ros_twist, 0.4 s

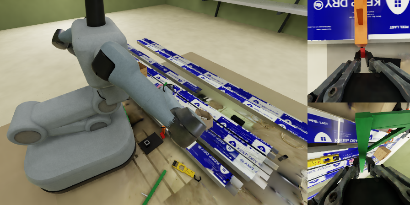R 298 48 229, 14 68 -72, -54 66 52, 18. L 73 574 51, 40 8 -91, 23 -97 1, 12. Camera -43 -671 973, 29 64 -71, 91 -41 0

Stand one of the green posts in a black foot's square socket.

right_twist: {linear: {x: -0.094, y: -0.097, z: 0.083}, angular: {x: 0.08, y: 0.77, z: -0.89}}
right_gripper: {position: 0.000}
left_twist: {linear: {x: 0.015, y: 0.004, z: -0.001}, angular: {x: 0.00, y: 0.00, z: 0.00}}
left_gripper: {position: 0.000}
